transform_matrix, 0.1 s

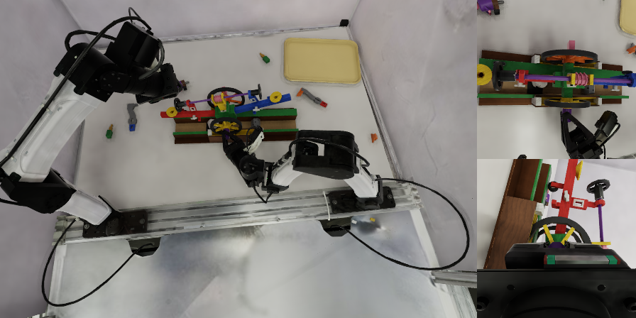R 245 21 92, 91 41 -9, 1 20 98, 21. L 274 137 326, 43 -34 -84, -2 -93 36, 30. Camera -145 5 885, 36 -2 -93, -9 -100 -2
right matrix: -0.423 0.006 0.906 0.245 0.889 0.195 0.414 0.021 -0.175 0.981 -0.088 0.092; gripper: 0.021
left matrix: 0.905 -0.022 0.425 0.274 0.136 -0.931 -0.338 0.137 0.403 0.364 -0.840 0.326; gripper: 0.030

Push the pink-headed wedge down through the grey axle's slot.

right matrix: -0.422 0.000 0.906 0.245 0.893 0.172 0.416 0.022 -0.156 0.985 -0.073 0.099; gripper: 0.000
